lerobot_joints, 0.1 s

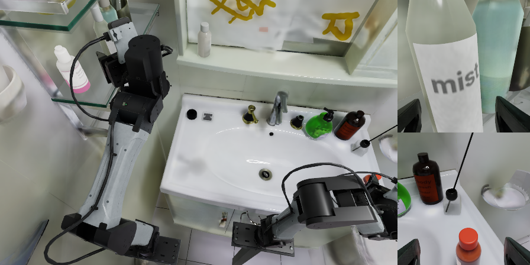R joints -81 93 42 26 -59 -21, 113 -588 168, 82 -54 -22, -55 -83 -1, 69. L joints -9 79 104 -28 -61 0, 355 211 533, 78 63 -2, 63 -78 -3, 63. Camera -144 29 881, 57 -3 -82, -7 -100 -1
{"right_j1.pos": -81.3, "right_j2.pos": 92.7, "right_j3.pos": 42.1, "right_j4.pos": 25.5, "right_j5.pos": -58.7, "right_j6.pos": -20.9, "right_grip.pos": 71, "left_j1.pos": -8.8, "left_j2.pos": 79.0, "left_j3.pos": 104.2, "left_j4.pos": -27.6, "left_j5.pos": -60.9, "left_j6.pos": -0.5, "left_grip.pos": 64}

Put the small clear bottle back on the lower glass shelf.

{"right_j1.pos": -81.3, "right_j2.pos": 92.7, "right_j3.pos": 42.1, "right_j4.pos": 25.5, "right_j5.pos": -58.7, "right_j6.pos": -20.9, "right_grip.pos": 71, "left_j1.pos": -14.6, "left_j2.pos": 75.8, "left_j3.pos": 103.7, "left_j4.pos": -29.2, "left_j5.pos": -64.0, "left_j6.pos": -0.3, "left_grip.pos": 65}
